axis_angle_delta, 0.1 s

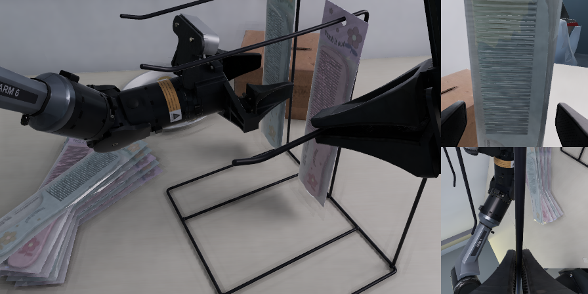R 197 -105 283, 43 78 -46, -43 -27 -86, 4. L 444 -85 159, 44 -90 -4, -90 -44 0, 73. Camera 5 -34 450, 72 3 -69, 0 -100 -4

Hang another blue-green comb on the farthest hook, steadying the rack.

right position: 0.0 0.0 0.0; rotation: -0.41 0.90 -0.13 0.1; gripper: 0.0
left position: -1.5 3.0 -0.6; rotation: 0.51 0.70 0.51 4.5; gripper: 7.4
